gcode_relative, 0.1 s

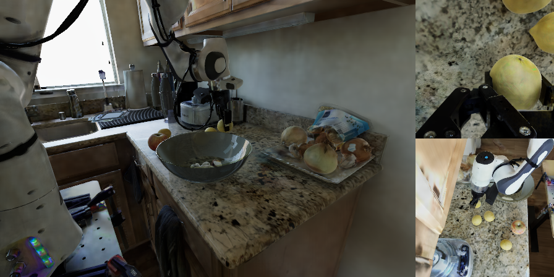R 638 171 81, 17 5 -98, 34 94 11, 53. Camera 112 -474 348, 52 77 -36, 82 -57 -3

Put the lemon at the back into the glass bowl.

G91 G1 X-1.6 Y-1.7 Z1.9 A0.0 B-0.2 C0.5 S12.2
